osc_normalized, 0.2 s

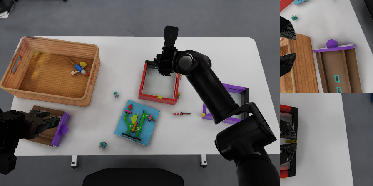R 637 -120 65, 49 -6 -87, -13 -99 0, 8. L 347 297 161, 47 -16 -87, 34 94 0, 31. Camera 146 -6 872, 39 -1 -92, 2 -100 2

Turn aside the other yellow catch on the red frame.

[-0.002, 0.003, -0.001, 0.001, 0.001, 0.079, 1.00, 0.000, 0.000, 0.000, 0.000, 0.000, 0.000, 0.35]
